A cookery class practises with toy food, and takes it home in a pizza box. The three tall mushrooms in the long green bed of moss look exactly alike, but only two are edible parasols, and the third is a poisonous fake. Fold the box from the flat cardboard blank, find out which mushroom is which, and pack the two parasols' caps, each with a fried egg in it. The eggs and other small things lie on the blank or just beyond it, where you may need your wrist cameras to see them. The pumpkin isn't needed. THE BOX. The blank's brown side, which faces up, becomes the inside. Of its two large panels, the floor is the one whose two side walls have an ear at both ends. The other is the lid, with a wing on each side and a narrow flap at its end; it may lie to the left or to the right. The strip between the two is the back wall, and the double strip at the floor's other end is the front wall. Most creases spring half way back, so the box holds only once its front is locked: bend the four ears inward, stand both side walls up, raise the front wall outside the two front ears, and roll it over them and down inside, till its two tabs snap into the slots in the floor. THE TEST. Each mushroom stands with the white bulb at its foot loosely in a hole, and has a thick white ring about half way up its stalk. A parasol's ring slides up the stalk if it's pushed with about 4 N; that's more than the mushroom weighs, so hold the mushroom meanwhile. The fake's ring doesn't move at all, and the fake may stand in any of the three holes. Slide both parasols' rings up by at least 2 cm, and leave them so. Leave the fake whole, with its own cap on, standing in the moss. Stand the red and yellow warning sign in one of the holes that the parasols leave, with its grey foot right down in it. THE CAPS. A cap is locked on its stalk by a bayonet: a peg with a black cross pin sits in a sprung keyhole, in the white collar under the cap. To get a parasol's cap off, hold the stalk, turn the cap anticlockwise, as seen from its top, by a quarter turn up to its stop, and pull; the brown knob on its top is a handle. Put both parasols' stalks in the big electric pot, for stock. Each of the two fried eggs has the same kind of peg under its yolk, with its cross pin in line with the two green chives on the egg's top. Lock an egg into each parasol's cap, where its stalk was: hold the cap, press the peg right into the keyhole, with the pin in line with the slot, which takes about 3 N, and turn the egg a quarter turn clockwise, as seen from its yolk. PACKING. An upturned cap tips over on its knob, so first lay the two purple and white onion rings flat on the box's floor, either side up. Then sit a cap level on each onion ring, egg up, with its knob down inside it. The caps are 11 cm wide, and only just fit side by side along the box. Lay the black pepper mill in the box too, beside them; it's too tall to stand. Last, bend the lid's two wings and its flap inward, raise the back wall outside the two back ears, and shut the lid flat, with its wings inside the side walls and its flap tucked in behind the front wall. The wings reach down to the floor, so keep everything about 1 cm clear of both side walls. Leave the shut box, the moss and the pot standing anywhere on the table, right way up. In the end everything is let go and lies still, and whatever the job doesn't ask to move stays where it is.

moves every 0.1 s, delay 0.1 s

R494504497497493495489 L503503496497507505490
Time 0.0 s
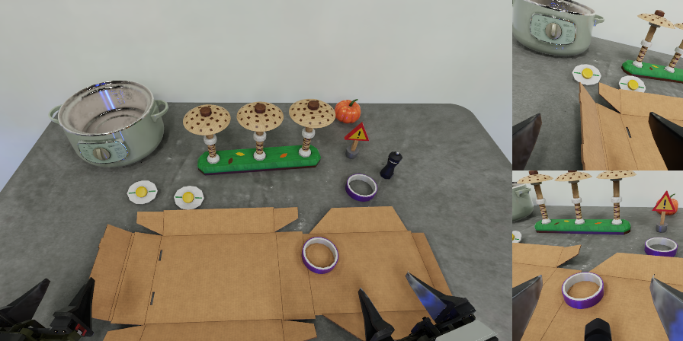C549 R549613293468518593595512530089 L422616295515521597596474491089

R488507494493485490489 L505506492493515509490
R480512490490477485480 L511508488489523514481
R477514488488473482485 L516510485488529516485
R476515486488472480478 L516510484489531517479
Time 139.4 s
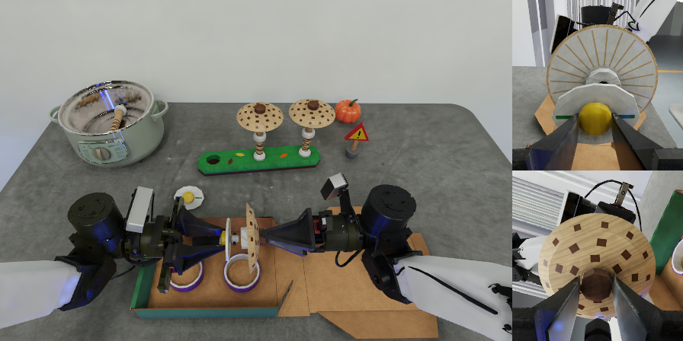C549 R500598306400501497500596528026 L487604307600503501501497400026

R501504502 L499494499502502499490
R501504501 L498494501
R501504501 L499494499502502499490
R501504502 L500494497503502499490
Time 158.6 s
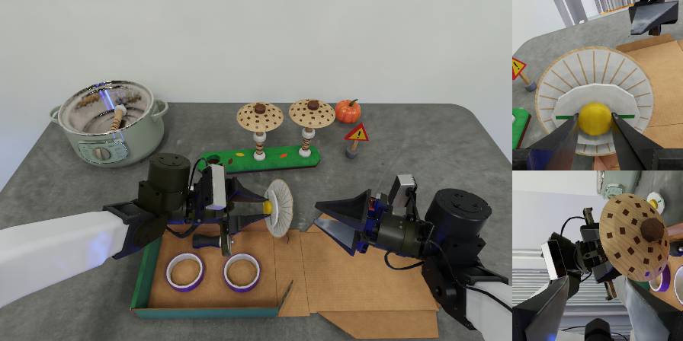C549 R524595316410512541516598507045 L506612328590540520512522403026

R520500505527509478500 L512509502475488515490
R521502504526509477500 L510508497476487516490
R522503501524508475500 L506506492477487518490
R522503499523507473500 L502505488478486519490
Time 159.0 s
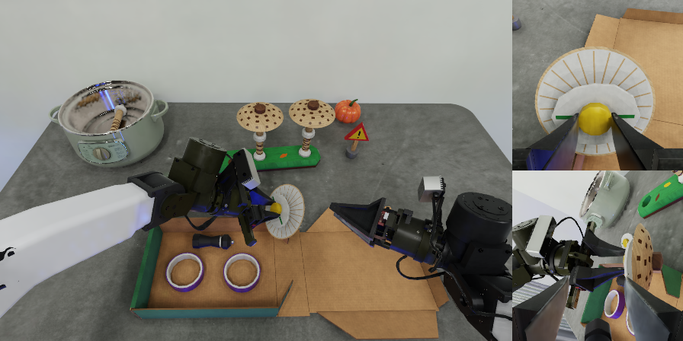C549 R530595317418519554540586531045 L509617329575563519525499403026

R522504497522505472500 L496502483480486520490
R523506496521504471500 L492500479482486521490
R523507493520503470500 L486495475484486523490
R522507491518502469500 L482492473486486524490
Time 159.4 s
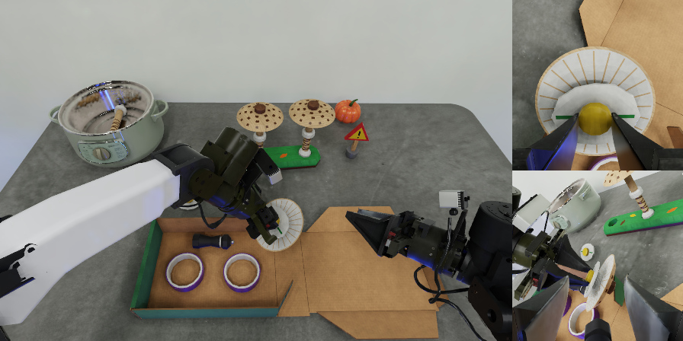C549 R538597315430528565567557547045 L506620324550586513545487411026

R522508490516501468500 L476488470488487525490
R522509488515500468500 L471485468490487526490
R519508489512499473500 L473486472493490523490
R515507490509498477500 L477489477495492518490
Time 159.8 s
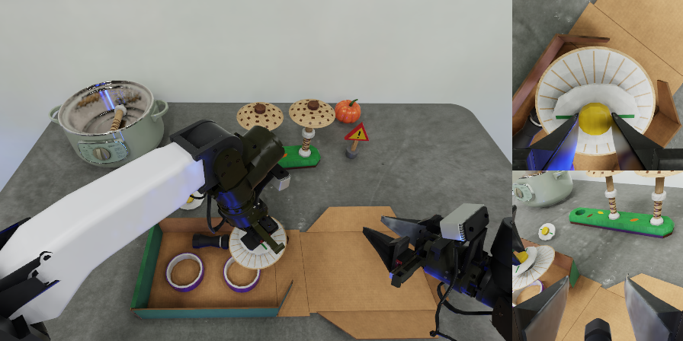C549 R547600310445539574583514555045 L496615312512599505563496422026

R508504495505499486500 L488501486498495509490
R503501498502500494500 L496511493499497503490
L503507499
L507498502502499496490
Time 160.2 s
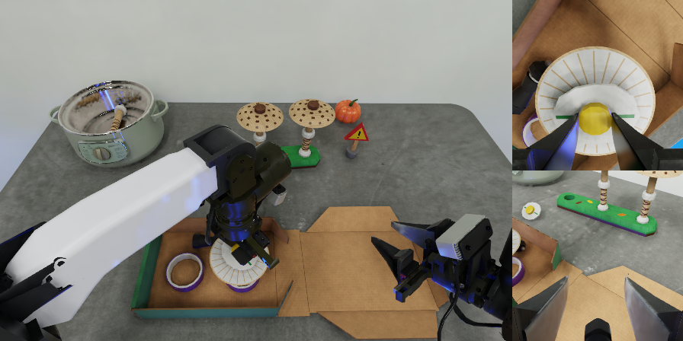C549 R549601309449542575583502555045 L491619308500600501566501425026

L507494501502500496490
L506494500502500497490
L506493500501500497490
L506493500501500496490
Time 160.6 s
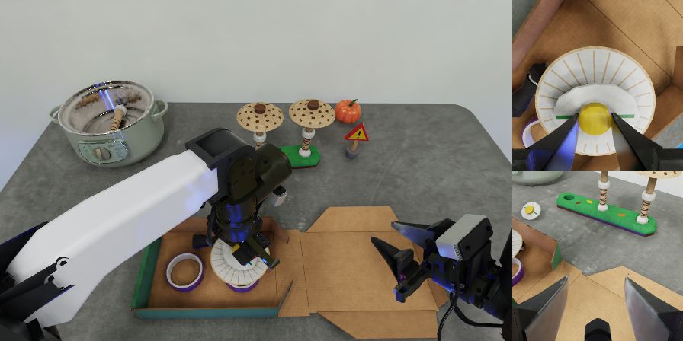C549 R549601309449542575583502555045 L491619309500600502566502425026

L506494499501500496490
L505495499501500497490
L506494500501499496490
L506493500501500496490
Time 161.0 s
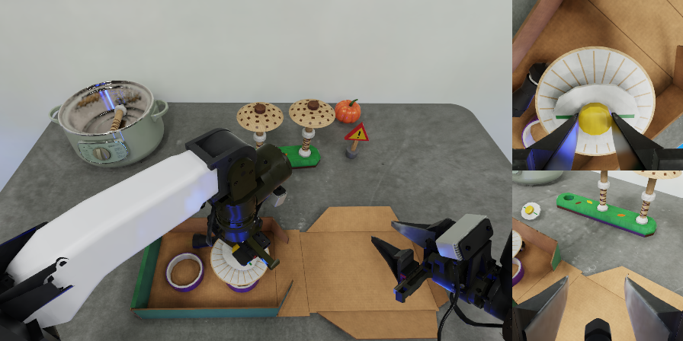C549 R549601309449542575583502555045 L491620309500600502566502425026

L506493500501500496490
L506493500501500496490
L506493500501500496490
L505495501500499497490
L504499502499498497490
L503501503498497498490
L504500502499498498490
L505497499500499497490
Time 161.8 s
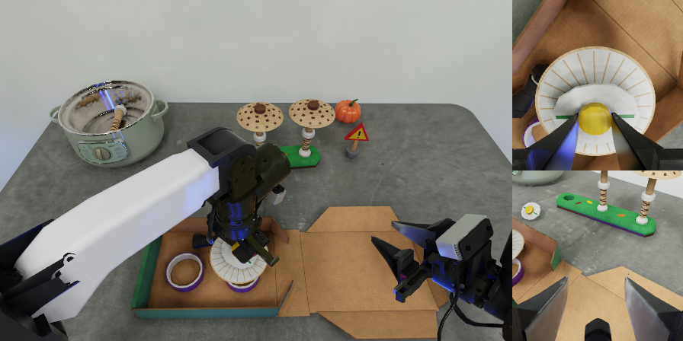C549 R549601309449542575583502555045 L490621310499600501568501426026

L506495499500499496490
L506494499500499496490
L506494499500500496490
L506494499500500496490
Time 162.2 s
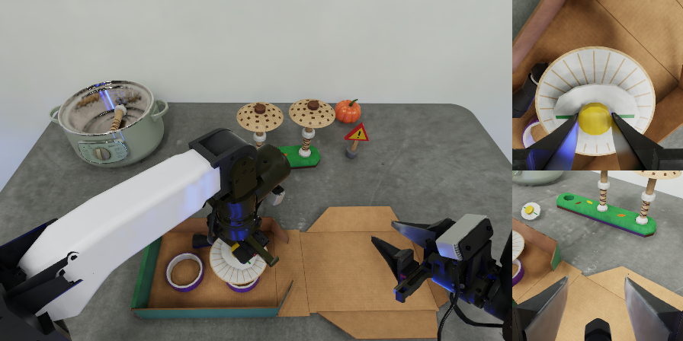C549 R549601309449542575583502555045 L490621310498600500568501426026

L506494499500500496490
L506494499501499496490
L506494499501499496490
L506494500501500496490
L507493500501500496490
L506493500500500496490
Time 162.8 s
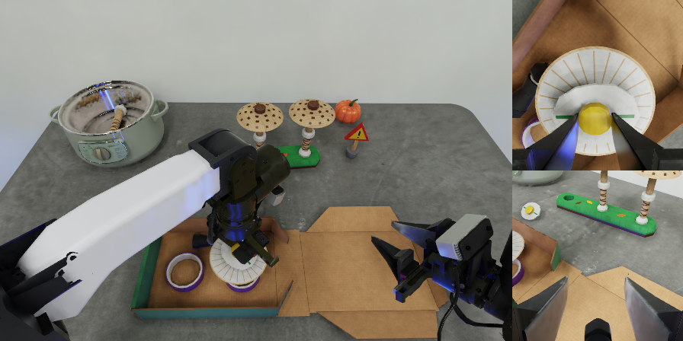C549 R549601309449542575583502555045 L490621310498600500568501427026

L506494499500500496490
L506495499500499497490
L506495498500499497490
L506495498500500497490
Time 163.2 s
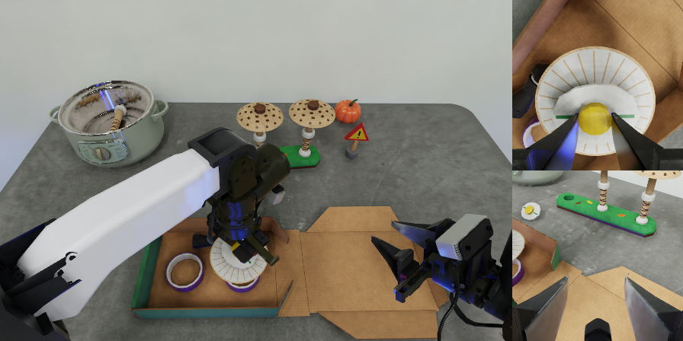C549 R549601309449542575583502555045 L491621310499600501568501427026

L506495498500500497490
L505495499500500497490
L506507496501500497490
L506520494501500497490
L508520495501500496490
L510512499502500495490
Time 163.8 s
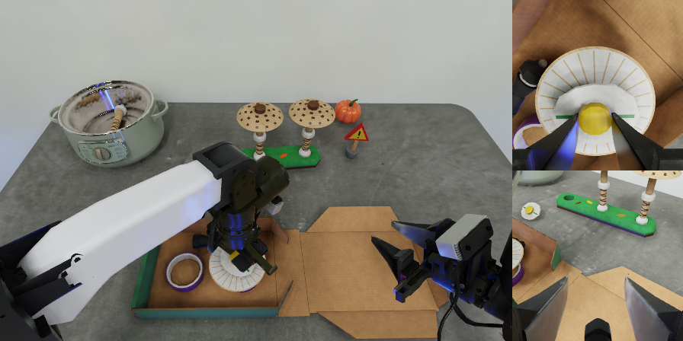C549 R549601309449542575583502555045 L490629308497600499568501426026

L510507501503500494490
L509507501502500495490
L509502501502500496490
L509497501501500496490
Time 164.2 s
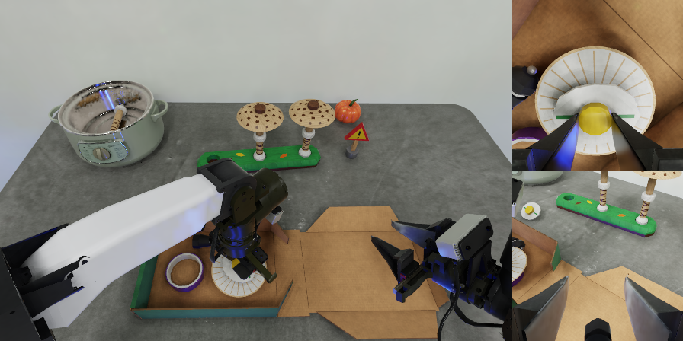C549 R549601309449542575583502555045 L490632308499600500568501426026

L509497501501500496519
L508497501501499496519
L508497501501499496515
L507497500500500496500
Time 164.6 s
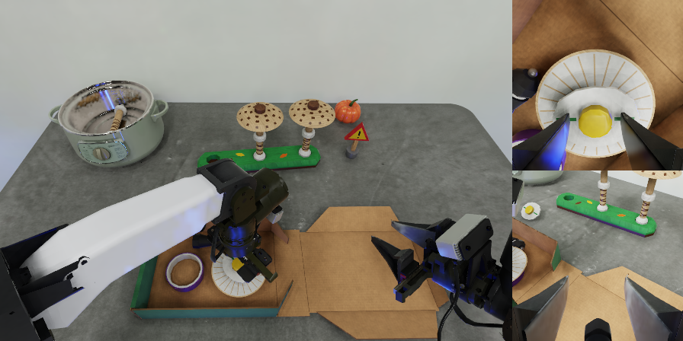C549 R549601309449542575583502555045 L491632308499600501568502427043

L507497500500500497500
L506497500500500497500
L506497500500500497500
L506497499500500497500
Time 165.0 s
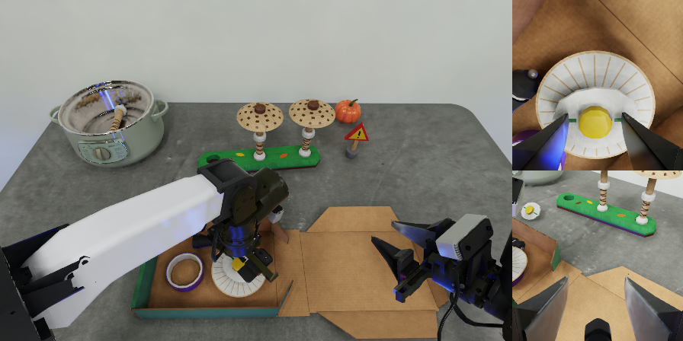C549 R549601309449542575583502555045 L491632308499600501568502427043

L506497499500500497500
L506497499500500497500
L506497499500500497500
L506497499500499497500
L506497499500500497500
L506497499500500497500
L506497499500500497500
L506497499500500497500
L506497499500500497500
L506497499500500497500
L504497499
L502498500
hold
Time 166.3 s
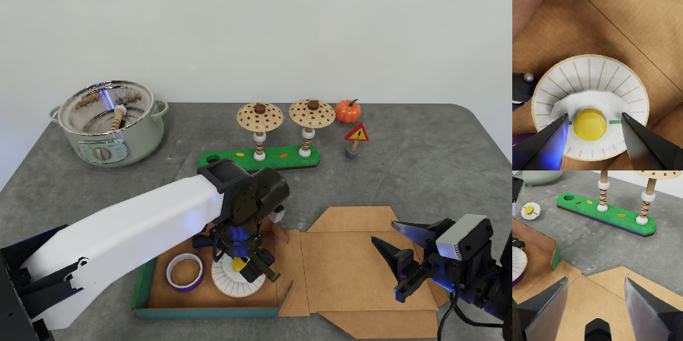C549 R549601309449542575583502555045 L492632308502600501568500427043

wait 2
L500483500
L499466500
L498462505503498499500
L496467508506497498500
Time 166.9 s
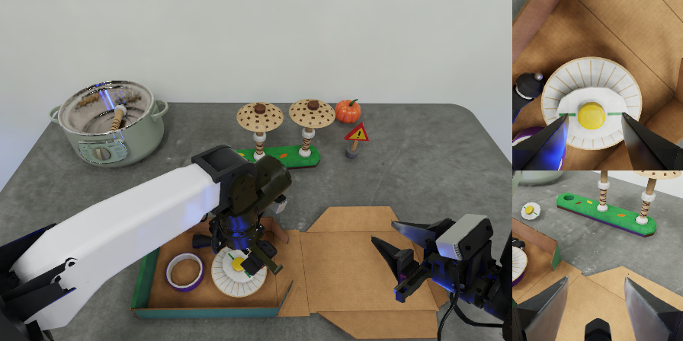C549 R549601309449542575583502555045 L493622309504600503568500427043

R489501505503496503506 L497481522513494493500
R477502511506492507506 L498491535520491489500
R468501515509489510505 L503497545525489485507
R466497517511488512500 L505497550528488484507
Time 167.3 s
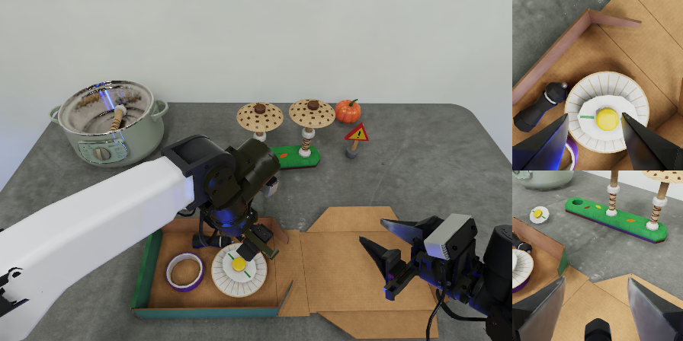C549 R544603311443538573579504561051 L492618316512597520574504432045

R466495517511488512500 L506496550529488483506
R467495516511488511500 L506494550529488483500
R468495515511488511500 L505492549528488483500
R469495514511489511500 L505491548527488483500
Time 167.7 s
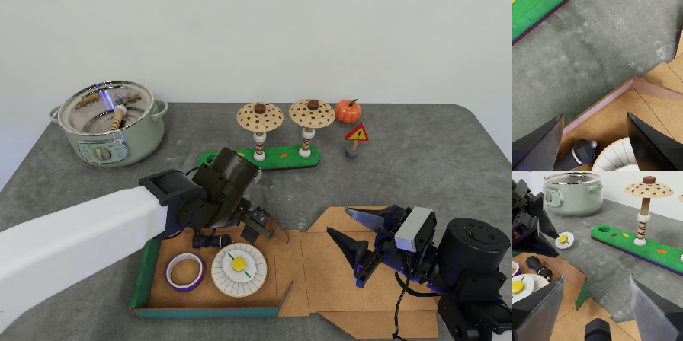C549 R530605318426519565567507574052 L493620334526579555585509447051

R469495513510489511505 L504490546527488483505
R469495513510488511505 L503490545527488483505
R467497514511488511500 L502492544526489484506
R466498514511487512500 L501491543526489484500
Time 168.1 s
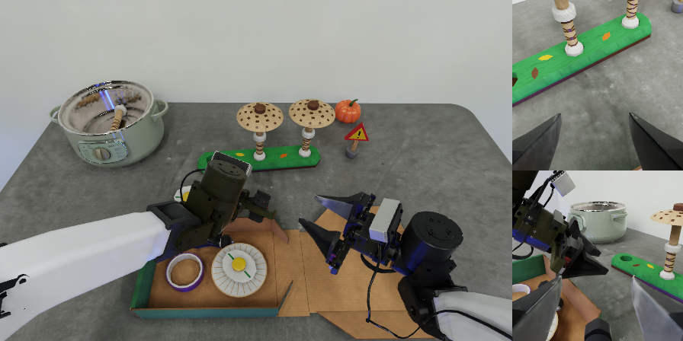C549 R517605324416501554554505584056 L495620349530552580592506461057

R470498511509489511500 L502494543523490486500
R476498508507491509500 L503499543520491488500
R487498503504495505500 L503505539512494492500
R495501499501497502500 L503509532507497496500
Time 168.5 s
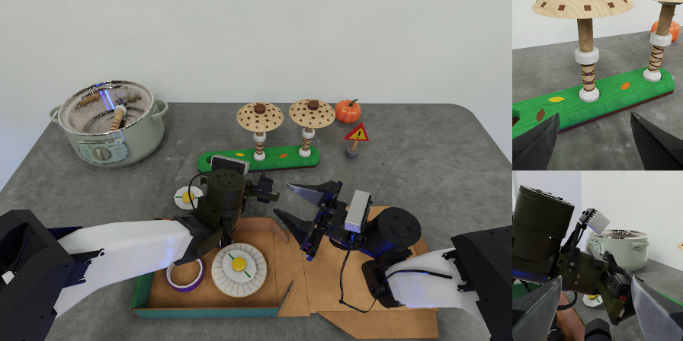C549 R508604328411487544544501590056 L497622364528529592596499471058

R499502499 L502505519503499499500
R500504499 L500502508
R500504499 L500498502
R500504499 L499499502
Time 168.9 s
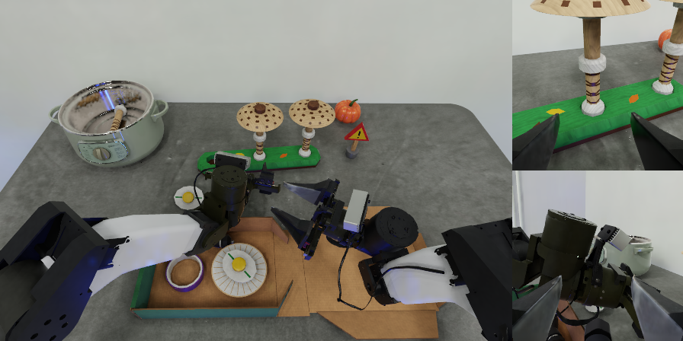C549 R508603328411486543543500590056 L497624368527527592596499472058

R500504499 L499499502
R500505499
R500504499
R500504499
R500504499
R500504499
R500504499
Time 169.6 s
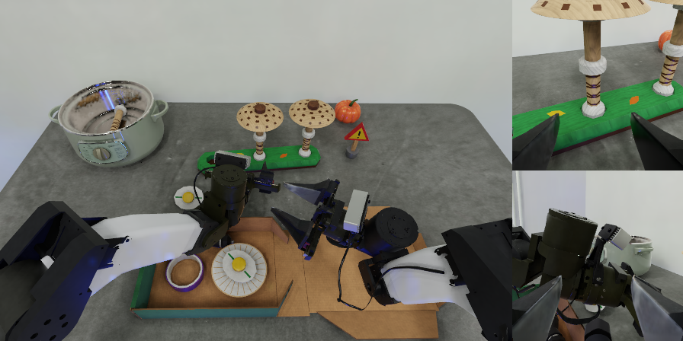C549 R508603328411486543543501590057 L497623368527526593596499472058

R500504500
R500504499
R500504500
R500504500 L503507515
R500503500 L507514530
R500503500 L509521537499499501491
R500503500 L509522537498499502491
R500503499 L507517528498500502488
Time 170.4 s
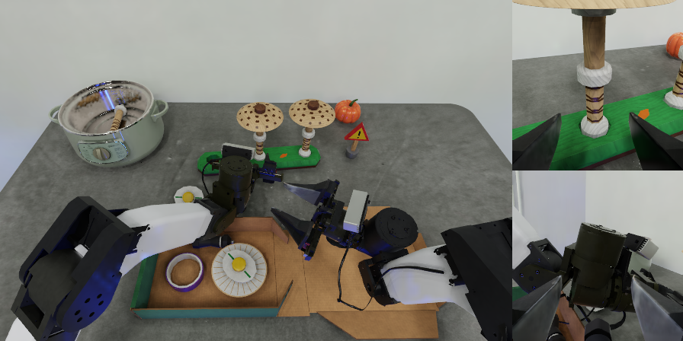C549 R508604328411486543543501590057 L500628382525525594597499474051

R500503499 L506512517498501501492
R500503500 L505508513498501501489
R500502500 L504507512499501501492
R500503500 L502507506498500501460
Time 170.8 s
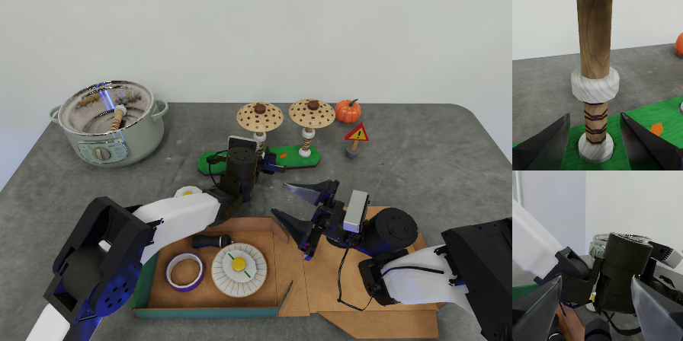C549 R508604328411486543543501590057 L502630388526525593596499474039

R500503500 L501507501498500501463
R500503499 L501504499499500500478
R500503499 L501503499499500500483
R500503500 L501503499499500500483
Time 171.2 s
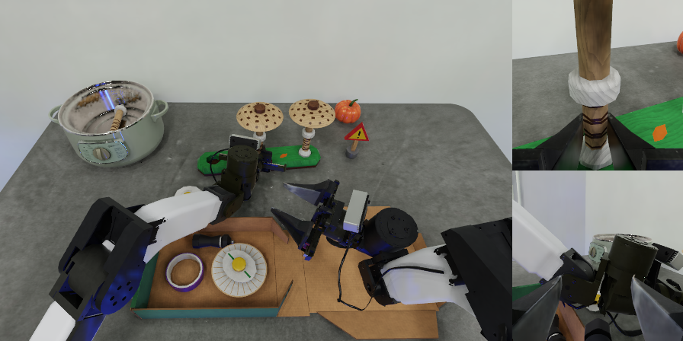C549 R508604328411486543543501590057 L502631389526526593596500474018

R500502500 L501503499499500500483
R500503500 L501503499
R500503500 L501503499
R500503499 L501503499
R500503499 L501503499
R500503500 L501503499
R500502500 L500503499
R500502500 L500503499
R500503500 L500503499
R500503500 L500503499
R500503499 L500502499
R500503499 L500502499
R500503500 L500503499
R500502500 L500502499
R500502500 L500502499
R500503500 L500492499
R500503499 L500483499
R500503499 L500472499
R500503500 L500461501
R500502500 L500451500503501498490
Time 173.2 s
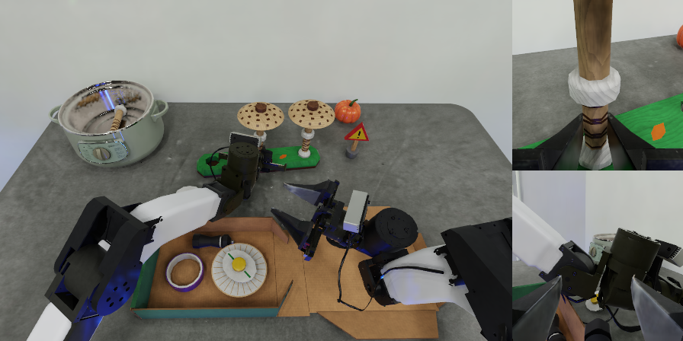C549 R508604328411486543543501590057 L502630388526531592596501473018

R500502500 L499447498504501498490
R500503500 L494461486504506498490
R500503500 L490477474503510498490
R500503499 L485483461504516498490
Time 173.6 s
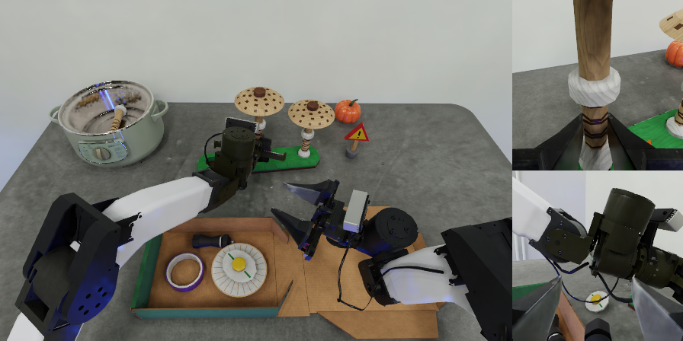C549 R508604328411486543543501590057 L501619384530531590595500469018

R500503499 L482479453505519497490
R500503500 L481473447506523496490
R500502500 L481472443507524496490
R500502500 L481476443506525496490
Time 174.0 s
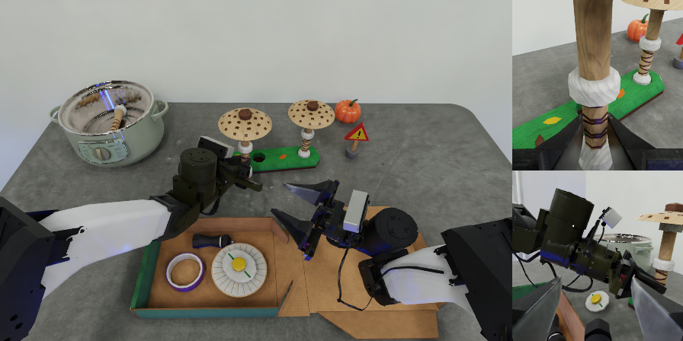C549 R508604328411486543543501590057 L491619361554533577582498443018

R500503500 L482478444506524497490
R500503499 L486479457506519497490
R500503500 L491481468507514497490
R500503500 L496483485506508498490
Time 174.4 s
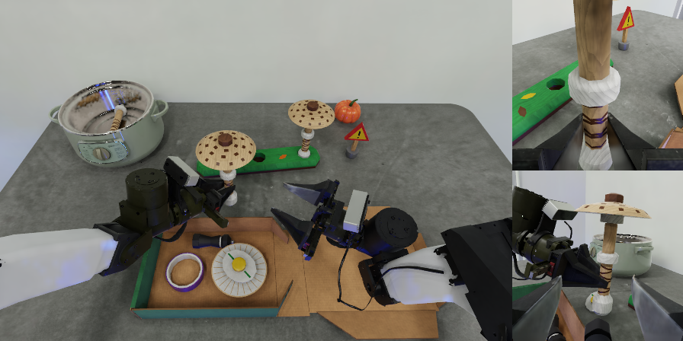C549 R508604328411486543543501590057 L485617344571532563568496427018

R500503500 L500484496506504498490
R500503499 L500485501505502498490
R500503499 L500486501505501498490
R500503500 L500486502505501498490
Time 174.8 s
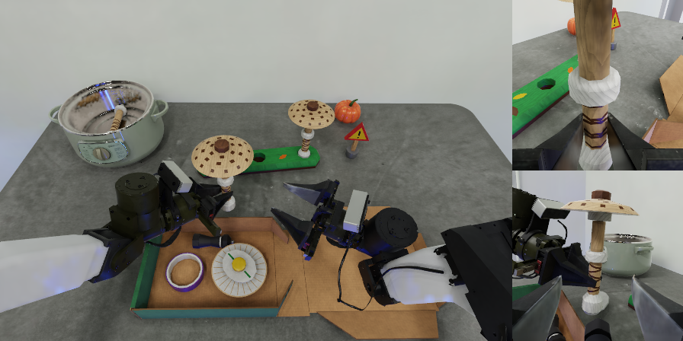C549 R508604328411486543543501590057 L485616341574531560564496423018

R500502500 L500486502505501498490
R500502500 L500486502505501498490
R500503500 L500486502505500498490
R500503500 L500486502505500499490
R500503499 L500486502505500499490
R500503499 L500486502505500499490
R500503500 L500487502504500498490
R500502500 L500487502504500498490
R500503500 L500487502504500498490
R482503508 L500486502504500498490
R464503517 L500486502505500499490
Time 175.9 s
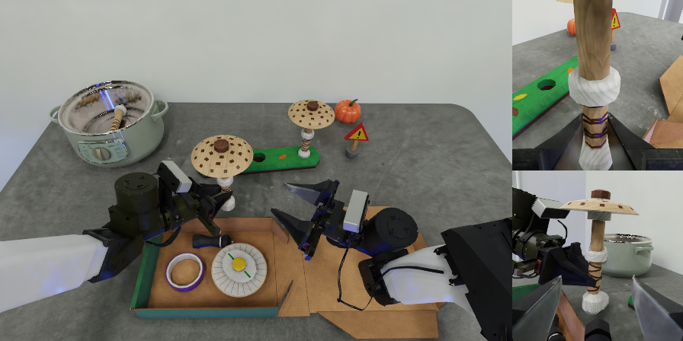C549 R507603329411486542543501590057 L485616341574530560564497423018

R449505524 L500488501504500499490
R446507528497502499500 L500489501504500499490
R459506522497503499494 L500490502503500499490
R474506516497502499494 L501491502503500499490
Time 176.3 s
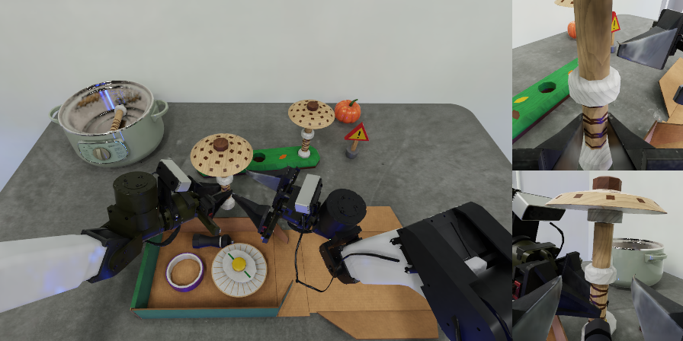C549 R486603337410486541541502591055 L485615341574529560564497423018

R484505513498502499491 L500491502503500499490
R486504510499502499494 L500491502503500499490
R491505505499501499476 L500491502503500499490
R497506503499501499478 L500491501503500499490
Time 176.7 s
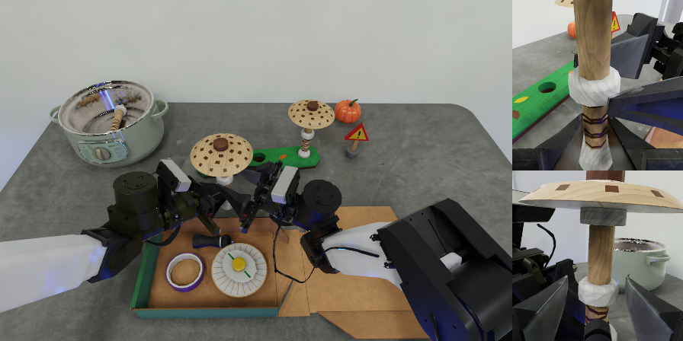C549 R480602340411486542543502590037 L485615341574529560564497423018

R500506502499500499488 L500491502503500499490
R500506500499500499493 L500492502503500499490
R500506500499500499493 L501492501503500499490
R500506500499500499493 L501491501503500499490
R500506500 L501492501503500499490
R500506500 L501492501503500499490
R500506500 L501492501503500499490
R500506500 L501492501503500499490
R500506500 L501492501503500499490
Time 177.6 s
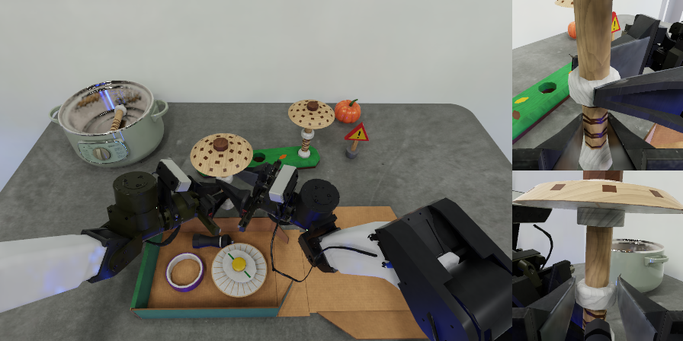C549 R481602341411485543543502590033 L485615341574529561564497423018

R500505500 L501492501503500499490
R500505500 L500492502
R500505500 L500492501
R500505500 L500493501
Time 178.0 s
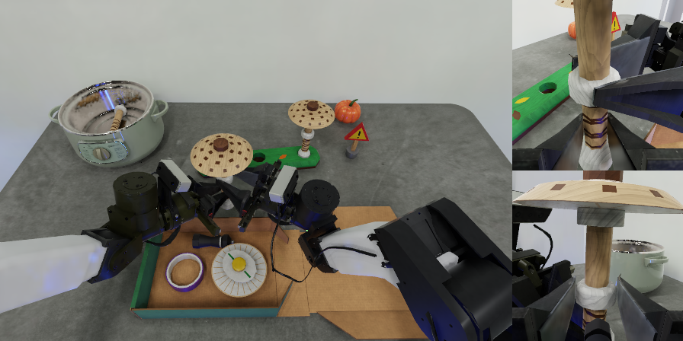C549 R481602341411485543543501590033 L485615341574529561564498423018

R500505500 L500493501
R500505500 L501494501
R500505500 L501494501
R500505500 L501493501
R500505500 L500493501
R500504500 L500493502
R500504501 L501494501
R500504501 L501493501
R500494501 L501493502
R501485501 L501493502
